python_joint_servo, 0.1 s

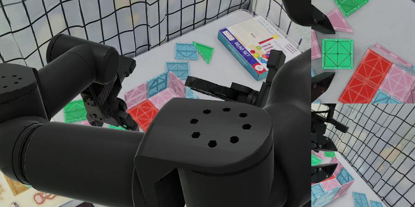R joints 9 -42 56 -122 -64 -34 -28, 380 -65 158, 91 33 -23, 3 -63 -78, 29. L joints -76 34 -98 -88 76 62 2, 450 131 21, 11 -15 -98, -83 -56 -1, 87. Camera -108 381 872, 53 -36 -77, -56 -83 0
right.servo_j([0.151, -0.728, 0.974, -2.129, -1.122, -0.588, -0.490])
right.gripper.move(0.029)
left.servo_j([-1.326, 0.588, -1.716, -1.531, 1.324, 1.081, 0.041])
left.gripper.move(0.087)

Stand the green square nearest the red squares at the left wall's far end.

right.gripper.move(0.030)
left.servo_j([-1.313, 0.578, -1.727, -1.512, 1.310, 1.065, 0.031])
left.gripper.move(0.088)
